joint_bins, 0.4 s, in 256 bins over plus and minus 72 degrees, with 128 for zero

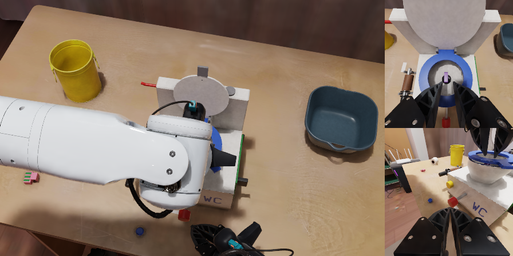R joints -70 -25 19 -126 43 10 -9, 304 -15 78, 48 72 -50, 83 -56 0, 0. L joints 14 -61 2 -113 -136 0 86, 418 20 156, 50 3 -87, 7 -100 1, 22. Camera 93 -59 809, 49 12 -86, 24 -97 0

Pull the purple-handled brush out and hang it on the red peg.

128 128 128 128 128 128 128 0 125 127 136 134 128 127 120 61
